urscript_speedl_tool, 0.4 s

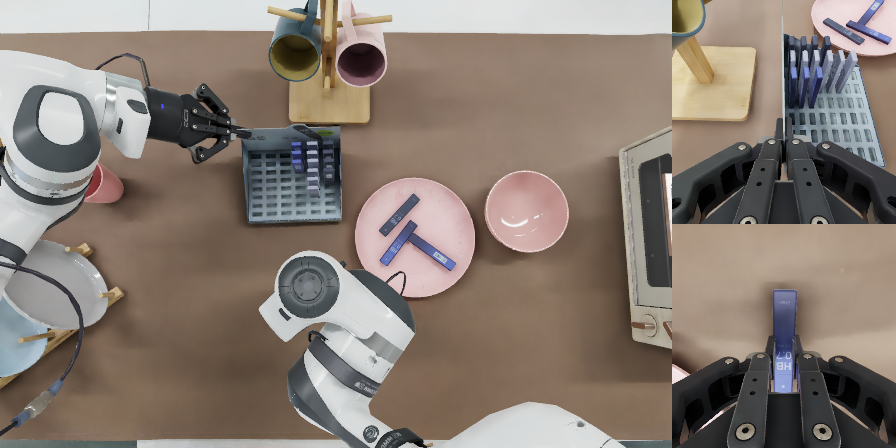R -22 830 -19, 3 100 -3, -100 4 7, 18. L -158 725 242, 77 63 1, 2 0 -100, 3. Camera 854, 0 99 12, 100 0 0

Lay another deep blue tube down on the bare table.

speedl(in_tool([0.001, 0.000, 0.015, 0.00, -0.01, 0.01]), a=5) # right
rq_move(254) # right
speedl(in_tool([0.000, 0.000, 0.000, 0.00, 0.00, 0.00]), a=5) # left
rq_move(255) # left
